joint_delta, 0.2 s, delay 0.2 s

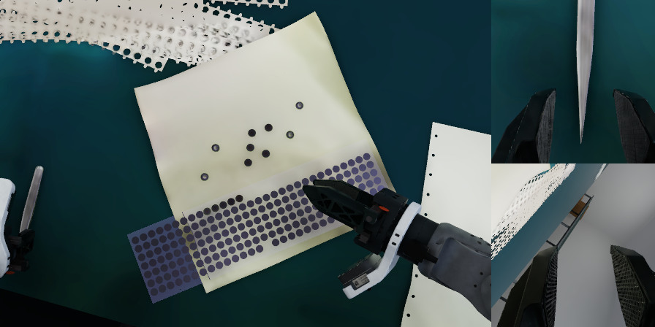R joints -5 -81 13 -18 -60 -30 -23, 250 -112 160, 47 84 -27, -31 44 84, 30. L joints -4 61 15 -19 -91 85 29, 209 256 36, 33 -5 -94, -14 -99 0, 34. Camera 142 -25 858, 19 -1 -98, 1 -100 1

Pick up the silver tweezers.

R500500500500500500500499 L506499497498522496473501
